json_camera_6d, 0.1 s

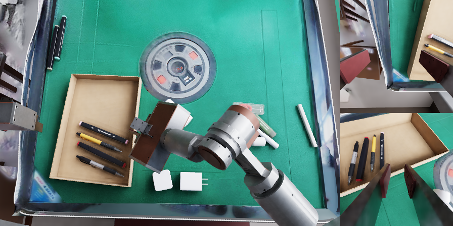R -89 38 700, -56 -11 82, 46 -87 19, 22. L -379 35 673, 2 24 97, 100 2 -2, 84. Camera 763, -2 -24 -97
{"right": {"position": [-0.089, 0.038, 0.700], "rotation": [-0.690, -0.486, -0.536, 0.458, -0.867, 0.195], "gripper": 0.022}, "left": {"position": [-0.379, 0.035, 0.673], "rotation": [0.028, -0.971, 0.239, 0.999, 0.023, -0.024], "gripper": 0.084}}

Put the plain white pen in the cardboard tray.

{"right": {"position": [-0.020, 0.032, 0.698], "rotation": [-0.637, -0.559, -0.530, 0.564, -0.807, 0.174], "gripper": 0.022}, "left": {"position": [-0.379, 0.035, 0.673], "rotation": [0.028, -0.971, 0.238, 0.999, 0.023, -0.024], "gripper": 0.084}}
